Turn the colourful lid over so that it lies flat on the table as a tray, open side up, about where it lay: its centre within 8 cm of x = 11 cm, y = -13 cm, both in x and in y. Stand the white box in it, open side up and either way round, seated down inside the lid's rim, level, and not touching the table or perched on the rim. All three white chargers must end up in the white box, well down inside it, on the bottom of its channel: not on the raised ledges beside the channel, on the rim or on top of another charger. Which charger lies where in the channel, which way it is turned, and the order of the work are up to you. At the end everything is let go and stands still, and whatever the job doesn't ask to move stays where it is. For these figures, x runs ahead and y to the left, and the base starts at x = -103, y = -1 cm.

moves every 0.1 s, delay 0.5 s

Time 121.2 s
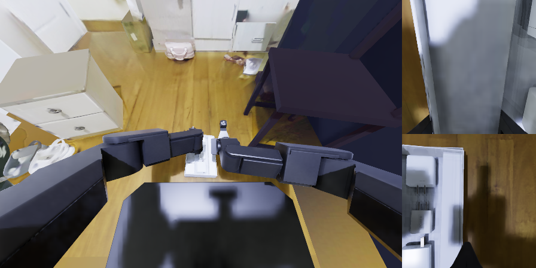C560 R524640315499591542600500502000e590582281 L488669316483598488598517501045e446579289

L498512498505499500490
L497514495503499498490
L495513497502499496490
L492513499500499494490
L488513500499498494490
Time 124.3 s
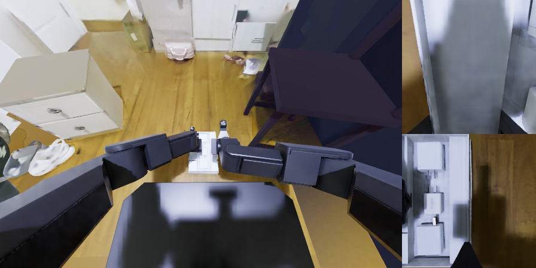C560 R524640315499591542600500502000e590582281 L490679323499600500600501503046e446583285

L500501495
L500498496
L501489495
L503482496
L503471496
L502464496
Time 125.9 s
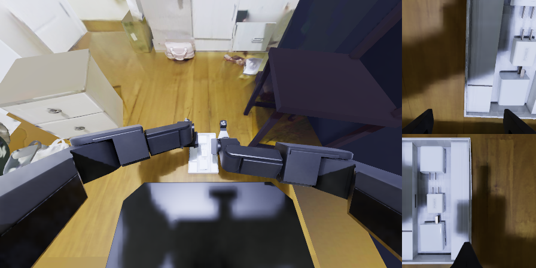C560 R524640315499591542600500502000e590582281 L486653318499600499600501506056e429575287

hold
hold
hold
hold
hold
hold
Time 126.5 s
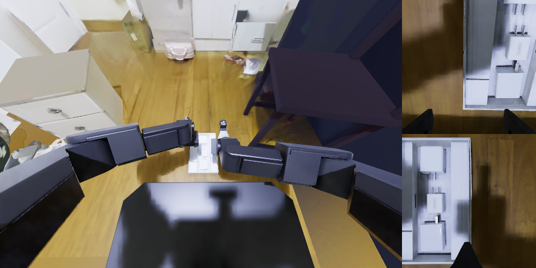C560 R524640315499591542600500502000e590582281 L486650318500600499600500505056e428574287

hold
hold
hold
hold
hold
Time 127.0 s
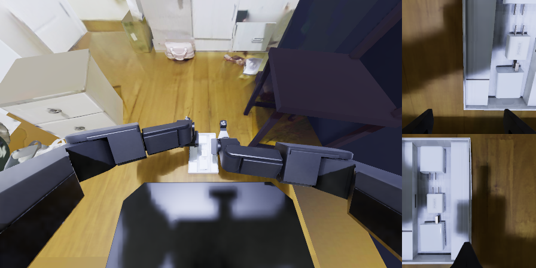C560 R524640315499591542600500502000e590582281 L486649318500600500600500504056e428573287

done
